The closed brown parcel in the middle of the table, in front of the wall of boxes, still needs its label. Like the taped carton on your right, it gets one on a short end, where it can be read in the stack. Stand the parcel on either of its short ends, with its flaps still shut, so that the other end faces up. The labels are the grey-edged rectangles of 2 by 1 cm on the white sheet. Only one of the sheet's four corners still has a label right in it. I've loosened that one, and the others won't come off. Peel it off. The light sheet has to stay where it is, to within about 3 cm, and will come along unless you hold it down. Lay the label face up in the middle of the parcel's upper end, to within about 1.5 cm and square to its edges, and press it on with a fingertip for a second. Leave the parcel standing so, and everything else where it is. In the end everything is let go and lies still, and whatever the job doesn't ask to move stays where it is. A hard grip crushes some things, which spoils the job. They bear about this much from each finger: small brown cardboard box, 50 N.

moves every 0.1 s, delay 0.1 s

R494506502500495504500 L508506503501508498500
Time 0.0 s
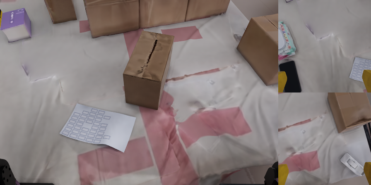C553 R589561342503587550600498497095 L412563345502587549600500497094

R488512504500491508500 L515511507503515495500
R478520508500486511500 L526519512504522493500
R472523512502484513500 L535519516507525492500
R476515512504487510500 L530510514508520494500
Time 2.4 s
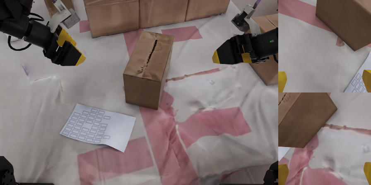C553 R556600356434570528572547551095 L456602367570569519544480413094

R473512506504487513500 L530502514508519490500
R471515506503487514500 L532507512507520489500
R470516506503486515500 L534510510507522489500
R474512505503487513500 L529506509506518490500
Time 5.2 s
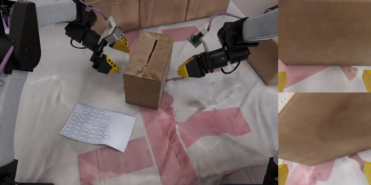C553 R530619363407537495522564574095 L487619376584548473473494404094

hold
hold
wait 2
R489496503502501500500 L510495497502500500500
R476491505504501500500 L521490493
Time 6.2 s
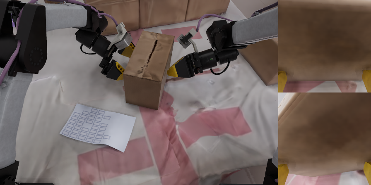C553 R522619364407537494521566572095 L495622372583548470471489405094

R484482502507498503500 L520472489502503493500
R482481500508497504500 L523471485502504491500
R483469499507496504500 L523459484501505491500
R484459497507496504500 L522447483501505492500
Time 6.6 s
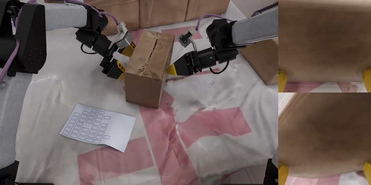C553 R522619364407537494522567571095 L495622372583548470472488405094

R484445498508496504500 L522433484502505491500
R484436499510496504500 L523423486504505491500
R484446499510496504500 L523432486504505491500
R483460498509496504500 L523447485504505491500
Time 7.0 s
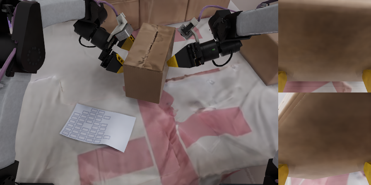C553 R522608365407537495523567571095 L495611373583548470472489405094

R483475496508495504500 L522462483502505491500
R483481496507495504500 L522468482502505491500
R483482496508495504500 L522469483502505491500
R483482497508495504500 L522469483502505491500
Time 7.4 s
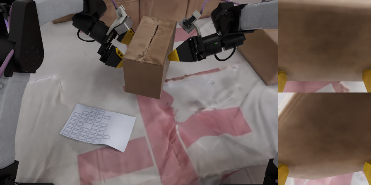C553 R522606365407537495523567571095 L495609372583548470472488405094

R483482497508495504500 L522469483502505491500
R483482497508495504500 L522468484503505491500
R483477499517496502500 L523464487511505489500
R483473502525496499500 L524459490519505487500
R482468501532496498500 L524454489526505484500
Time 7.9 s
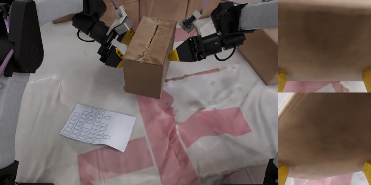C553 R522605365408538496524564573095 L495609372583548472472491404094

R482464501537496497500 L523450487531506483500
R481465501539495497500 L523450486534507482500
R481466502540495497500 L523452487535507482500
R482469504540496497500 L522454486535508482500
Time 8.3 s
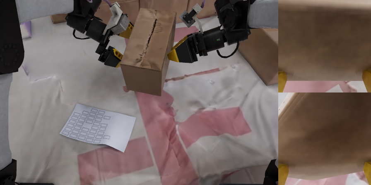C553 R521599363411544505526544586095 L494603371587547484474516405094

R482469504540496497500 L522455485535509483500
R481468505540496498500 L522456485535509483500
R481468505541496498500 L521457484536509483500
R481469505542496498500 L520459483537510483500
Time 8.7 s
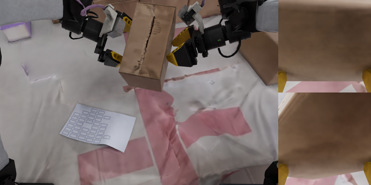C553 R521596362414549515528521594095 L494599371590543495476540411094

R481468505542496498500 L520460482537510484500
R481467505543496499500 L520460482538511484500
R480467505543496499500 L519462481538511484500
R480467505543496499500 L519464480538511484500
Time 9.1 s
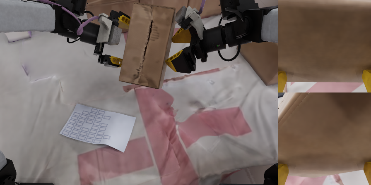C553 R520595360417550526527495596095 L493597370593537504479562424094

R479467505543496500500 L518466480539511484500
R479467505544495500500 L518467479539511485500
R479466504545495501500 L518468479540511485500
R479465504545495502500 L518468478541511485500
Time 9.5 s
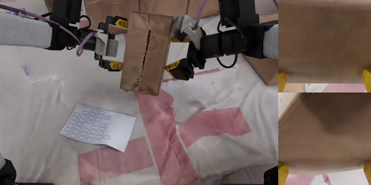C553 R520598359421550537525471593095 L493599369595528512483579441094

R478463503546494502500 L517469478542511485500
R478467503547494502500 L517475477542511485500
R478472503547494502500 L517482477543511485500
R480483500545495502500 L519496476540511487500
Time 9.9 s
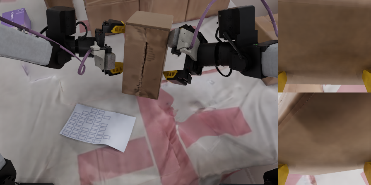C553 R519600359423542548520445581095 L492600368597517518490593465094

R480490498542494501500 L519505475538511488500
R479492498534493503500 L519508475528511491500
R479490498527492505500 L518507476521511493500
R479485498522492506500 L518501476516511495500
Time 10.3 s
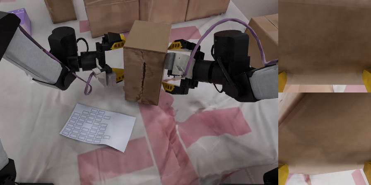C553 R519609359425537555516429569095 L492608368598507520496599484094

R479490495517492506500 L518506474511511497500
R488497497510496503500 L512507481507506498500
R496504498505500501500 L506508489504502499500
R505502495501501500500 L499504492501502500500
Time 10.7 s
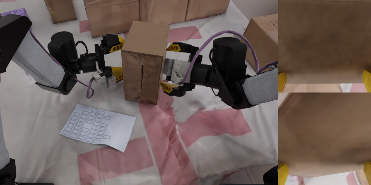C553 R518611360424532557516424563095 L491609370598503521498600493094

R512502492499502499500 L492501494499501501500
R512501492 L492501494
R520484492 L482487500
R528466494504503501500 L474471505502497500500
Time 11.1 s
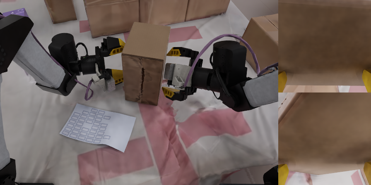C553 R520613358424536554513427567095 L491612367599506516496599489094

R524466496505503502500 L475469506503496499500
R513479496504502501500 L483472505505496499500
R504497496 L493484501504498499500
R502501497 L496490501503497499500
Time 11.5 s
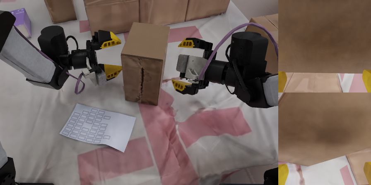C553 R526605357425533556515425564095 L486607369598506517496599488094

R502497499 L497488502504497499500
R502495500502502501500 L496488502504496499500
R502495500502502501500 L497488502504497499500
R502495501503502501500 L497490503504497499500
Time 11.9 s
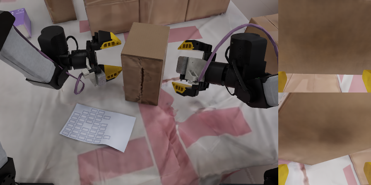C553 R526606357425534556515426565095 L485606368598505517497599489094

R501494502503502501500 L497493503503497499500
R501494503503502501500 L497497503502497500500
R500494503 L498499502
R500496502 L499499502
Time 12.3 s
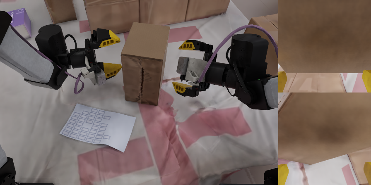C553 R526605357425533558516424563095 L485604369598504519497600492094

hold
hold
hold
hold
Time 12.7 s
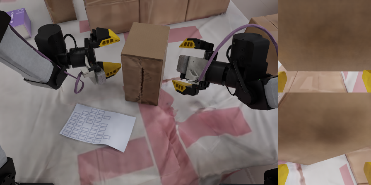C553 R526604357425532558517424563095 L485604369598504520497600492094

R501503491500496496485 L494502499493495499495
R502505484500493492485 L488503499487490498495
R501509471500489488478 L479505497482485497492
R499515462499487485486 L475504497481483496494
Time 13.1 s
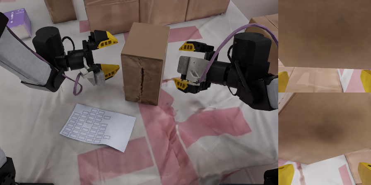C553 R527603355425533557512422561073 L482605368596506527499598482087

R494521456498486484478 L472504497480482495492
R490525453497485483485 L472505496480482495494
R486527457497486482478 L473505494480482495492
R485526461497488482485 L474506492480482495495
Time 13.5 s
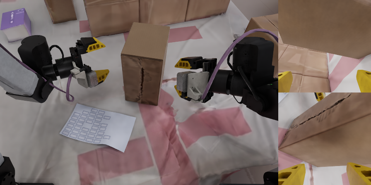C553 R523605342422542547492420560044 L472607365590510543507593464077

R481526466498489481478 L475508490479481495492
R480524471498490481485 L475511488477481495494
R477520477499491481479 L475513487476481495492
R475515484501491482486 L476514486476481495495
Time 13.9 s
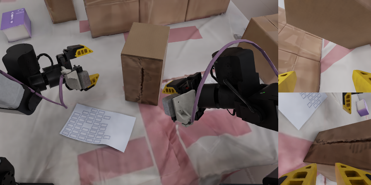C553 R514611330424555535472424558015 L464607361581516557518585450067

R471512490502491483490 L477516483475481495492
R471514491502491482500 L478519481474481495494
R470514493502491482500 L479520479474481495492
R469513494502491482500 L480522478473481495495
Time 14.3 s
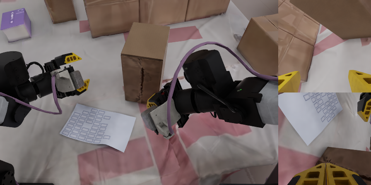C553 R502614325429565527454428552001 L457608355570524567532573440057

R469513496502491482505 L481524476473481495492
R469514496502490482505 L483525474472481495494
R470516497501490482500 L485527471471481496492
R470517497501489482500 L486528470470481496495
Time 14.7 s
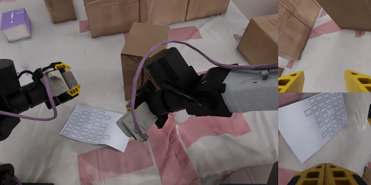C553 R489616324436574522440434545001 L451609348557534574548560435047

R471519497501489481500 L487530467469481496492
R471520497501488481500 L487533466468480496494
R473523497501488480500 L488533465468480496492
R475526497501488480500 L488531465469480496495
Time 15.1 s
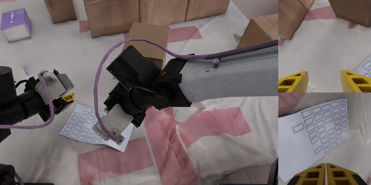C553 R476619324444581517427442537001 L448614339547549574562542433037

R483528497501487479500 L488527466471479496493
R491529497500487479500 L489521467473479497495
R501532497499490483500 L490515469474479497500
R508533497499493487500 L490512471477479497500
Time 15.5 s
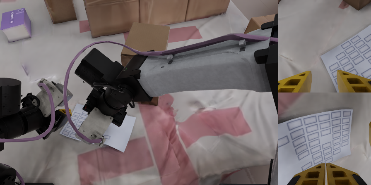C553 R468625324454588514417452528001 L446620328537565567574523437031

R512529496499496490500 L491510479482482498500
R511526495498497492500 L492509482485484498500
R511526495498497492500 L494506485487486498500
R510526495498497492500 L497502488489488498500
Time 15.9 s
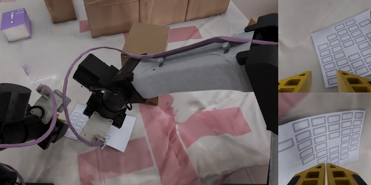C553 R469629324457589513415455527001 L444625321528576559583511445031

R510526495498497493500 L498500490491490498500
R509523495498497493500 L499499494494492499500
R509521495498497493500 L499501495493492499500
R509520496498497493500 L501502496491491499500
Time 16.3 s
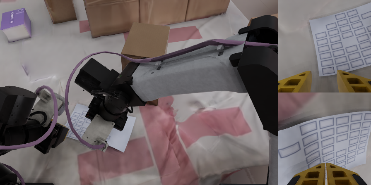C553 R470631323459590513414457527001 L444626318525580555587506452031

R509521495498497493500 L501502496490490498500
R510521495497497493500 L502501497491490498500
R510521495497497493500 L502498499494493498500
R510519495497497493500 L502496501497496499500
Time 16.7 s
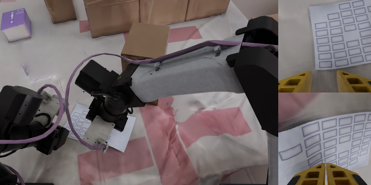C553 R471633323459591512414458527001 L443629316521585548591500460031

R509517495498497493500 L502494502
R509517495498498494500 L503494503
R509517495498498494500 L503494503
R509517495498498494500 L503494503
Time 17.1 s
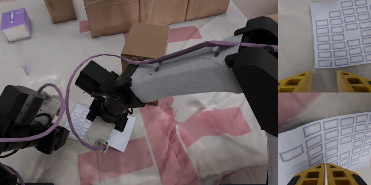C553 R471633323460591512413458527001 L443629316521586547592499461031

R508514496498498494500 L502494502
R506509497498498496500 L501497501
R506507497498499496500
R506507497498499496500
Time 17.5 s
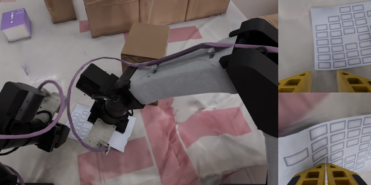C553 R471635323461591511412460525001 L444627317521585548592499461031

R505507497498500496500
R505506498498500497500
R505506498498500497500
R505506498
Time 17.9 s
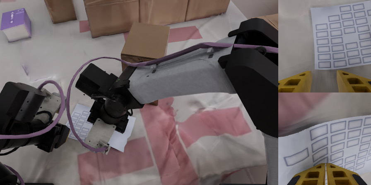C553 R471635323462592511412460525001 L444628317521585548592499461031

R505506498
R505506498 L501506503
R505506498 L502512505
R505506498 L503516508501499500500
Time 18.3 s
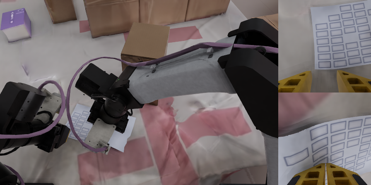C553 R471635323462592511412460525001 L444628317520586547592500461031

R505506498 L503518508
R505506498 L502517507
R505506498 L502513507
R505506498 L502511506502499498500
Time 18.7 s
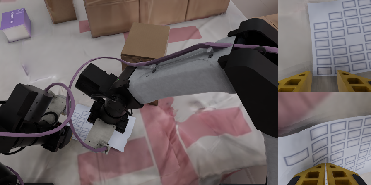C553 R471635323462592511412460525001 L445633319519586546592500461031

R505506498 L501510504
R505506498 L500511501
R505506498 L498513499500499500500
R505506498 L498512498
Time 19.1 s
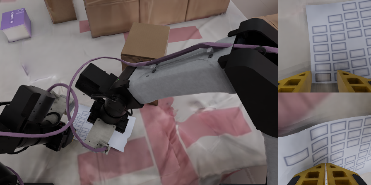C553 R471635323462592511412460525001 L446634320520586547592500461031

R505506498 L498509498
R505506498 L498506499
R505506498 L498506499
R505506497 L497506498
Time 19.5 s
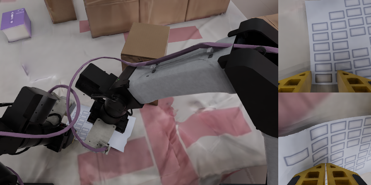C553 R471635323462592511412460525001 L445635320519586547592500462031

R505506498 L497506498
R505506498 L498505498
R505506498 L498505498
R505506498 L498505497
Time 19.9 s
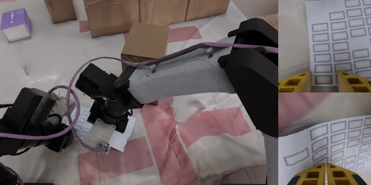C553 R471635323462592511412460525001 L446636320520586548593500462031

R505506498 L497505496
R505506498 L498504496
R505506498 L497505496
R505506497 L497505496
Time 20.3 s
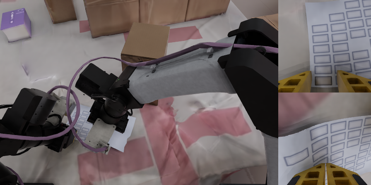C553 R471635323462592511412460525001 L446636320520585548593499462031

R505506498 L497504496
R505506498 L498503496
R505506497 L498503496
R505506498 L498503497498501501489
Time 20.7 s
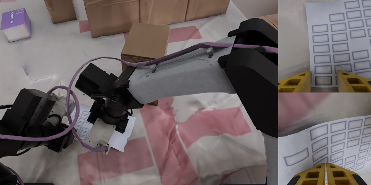C553 R471635323462592511412460525001 L446636320520585549593499462031

R505506498 L498503497498500501489
R505506498 L498503496498501501494
R505506498 L498503496
R505506498 L498503496
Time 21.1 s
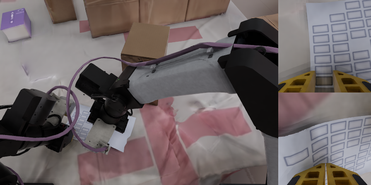C553 R471635323462592511412460525001 L445636320520585549593499463021

R505506498 L499503496
R505506498 L499503496498501501494
R505506498 L499503496498501501494
R505506498 L499503496
R505506498 L499503496
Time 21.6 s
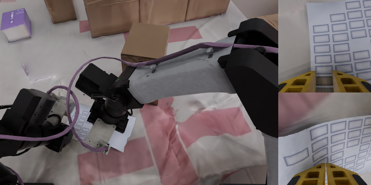C553 R471635323462592511412460525001 L445636320520585549593500462019

R505506498 L499503497
R505506498 L500499499499501501506
R505506497 L501495502
R505506498 L502492502
R505506498 L502488502
R505506498 L502483502
R505506498 L503478504
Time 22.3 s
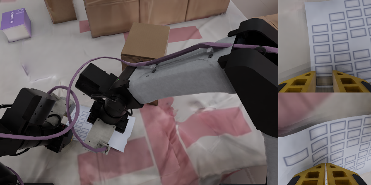C553 R471635322461592510412460524001 L445636319519587546592500462019

R506506500499501497500 L502471505503499499500
R507506501500502497500 L503466508504499499500
R507506501500502497500 L504469510505499498500
R507506501500502497500 L506473515507499497500
